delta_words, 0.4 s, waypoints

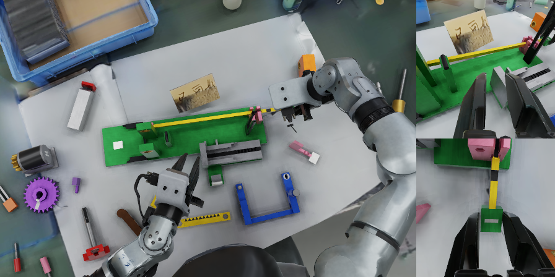R 172 793 210, -33 94 -9, -20 2 98, 22. L -33 737 89, 33 35 88, 94 -8 -32, 19. Camera 824, 0 98 18, 100 0 0

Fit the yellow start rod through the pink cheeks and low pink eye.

R right 3 down 2 near 6 tipnear 2 tipright 4 close 22 L right 0 tipaway 0 open 1
